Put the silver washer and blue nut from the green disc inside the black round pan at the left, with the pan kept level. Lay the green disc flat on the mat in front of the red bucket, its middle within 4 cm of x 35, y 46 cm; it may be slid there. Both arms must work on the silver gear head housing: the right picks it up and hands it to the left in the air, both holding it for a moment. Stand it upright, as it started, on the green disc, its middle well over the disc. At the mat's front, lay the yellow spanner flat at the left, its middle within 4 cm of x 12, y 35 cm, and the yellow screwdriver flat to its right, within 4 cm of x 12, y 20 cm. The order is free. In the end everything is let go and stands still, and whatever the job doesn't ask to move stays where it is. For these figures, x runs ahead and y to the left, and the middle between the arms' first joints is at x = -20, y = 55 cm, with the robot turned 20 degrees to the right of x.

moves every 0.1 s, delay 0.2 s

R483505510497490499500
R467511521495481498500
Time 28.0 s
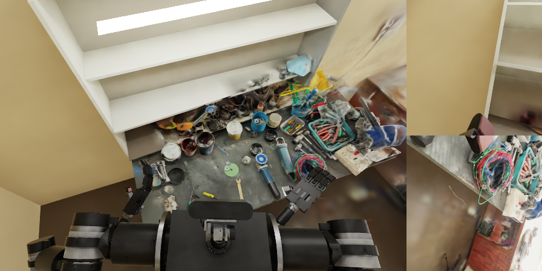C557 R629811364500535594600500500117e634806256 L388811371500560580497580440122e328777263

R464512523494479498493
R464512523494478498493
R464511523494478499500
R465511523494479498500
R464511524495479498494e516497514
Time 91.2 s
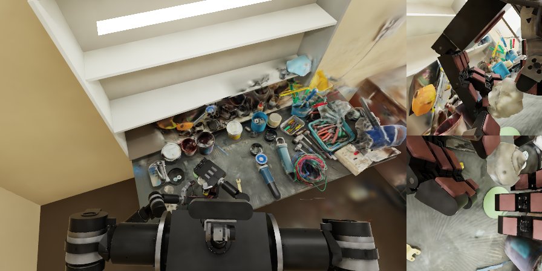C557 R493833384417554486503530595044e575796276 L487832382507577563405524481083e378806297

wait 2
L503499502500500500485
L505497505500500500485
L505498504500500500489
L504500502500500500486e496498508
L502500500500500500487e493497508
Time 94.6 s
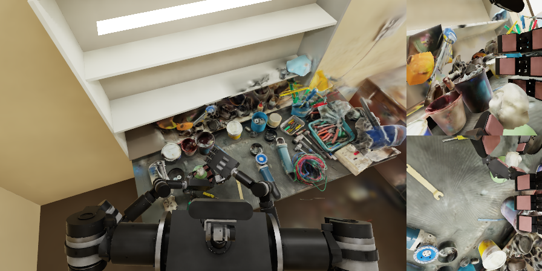C557 R520810391432573490500513599073e593801287 L487843406508589544412527460041e383801315

R531535503507480494495 L496520513499499500500
R524536499505479495500 L497520509
R519537497503479496500 L496521508
R517537497503479497493 L497512505
R516537495503478497493 L498503502
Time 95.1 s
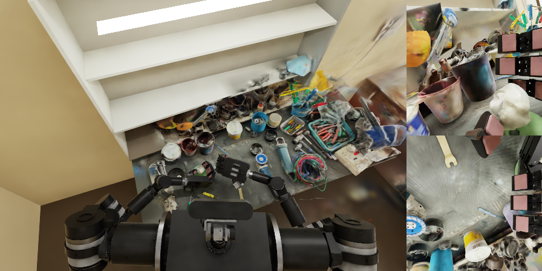C557 R536827393447582479461499592068e625804301 L486854413509590542414528458041e385799321

R517536495503479496500 L498500501
R517537496503479496500 L498500501
R517537497502479496494 L498501502
R517538496502478495494
R512523499501488496500
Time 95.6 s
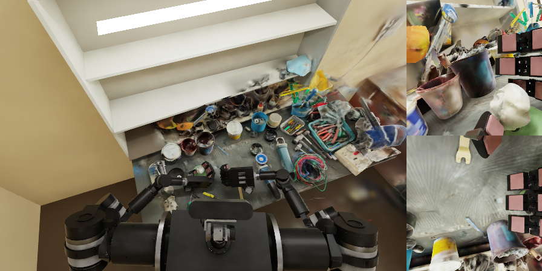C557 R543848390465587466423493563054e629799313 L485855413509590542414528458041e386799321

R507508501499499497500
R505505500499501497500
R505505499498500497500
R505505499498500497500
R505505500
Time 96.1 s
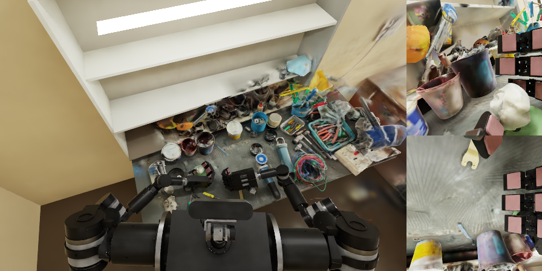C557 R544850390468588465419494558054e628796320 L485854413509591542414528458041e386799321

R503503500
R502501500
hold
hold
hold
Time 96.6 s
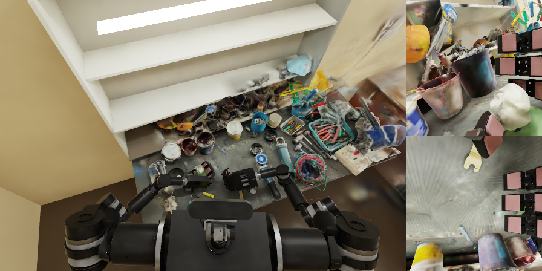C557 R546851390470588464419496558054e628796320 L485855413509591542414528458041e386799322

hold
L500501500
L500502500
L501502500
L501502500
hold
L500502500
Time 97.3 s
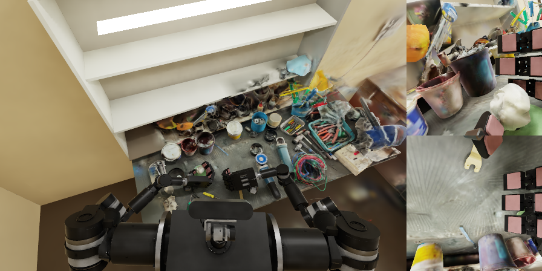C557 R546851390470588464419496558054e628796320 L485855413508590542414528458041e386799322

L500502500
L500502500
L500503500
L500502500
L500500500
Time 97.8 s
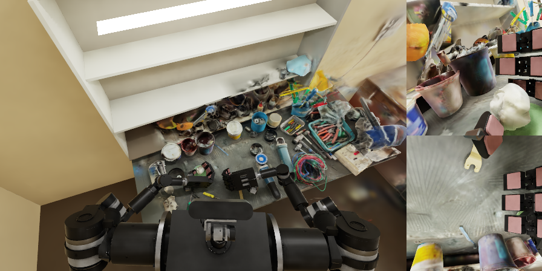C557 R546851390470588464419496558054e628796320 L485856413509590542414528458041e387799322

hold
hold
hold
R505507507 L500501499502500501500
R510514513500498500500 L501501499504500502500
R511516515 L501502498504500502510
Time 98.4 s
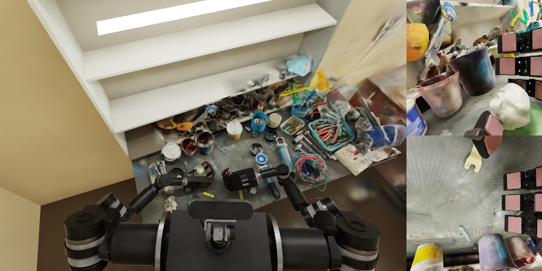C557 R547853391470588464419496558054e627795322 L485856414508590543414528458041e387799321

R511515516500498500500 L501502498504500501510
R506514509 L501501498503500501509
R501514503 L501501498501500501506
R499510499 L501500498500500500509e496499503
R499506499 L501500499500500500509e496498503
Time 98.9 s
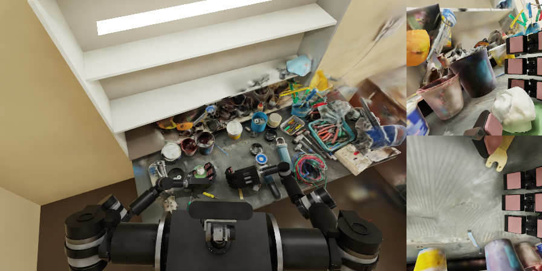C557 R551861396471588463417496556054e621790331 L486857412506588547413528459060e387800320

R500504500500500500492 L499499499501500500511
R500504500500500500492 L498499499501500500509
R500504500 L498490493497500499510
R500504500 L498480487493500497508
R500504500500499500492 L500466483497501498500
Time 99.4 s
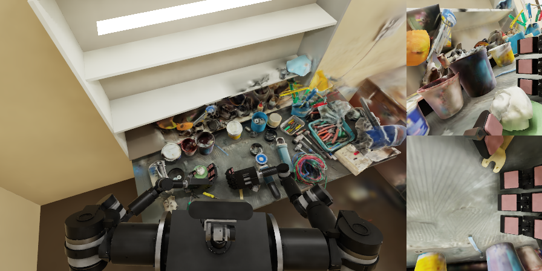C557 R551863396471588463418496556045e620789332 L485854410508590543414528458082e383800318

R500503499500499500492 L502455480
R501502499500499501495 L487458472
R501501500500499501495 L472463465
R500502500500499500496 L461472462
R500502500500499500495 L455476460
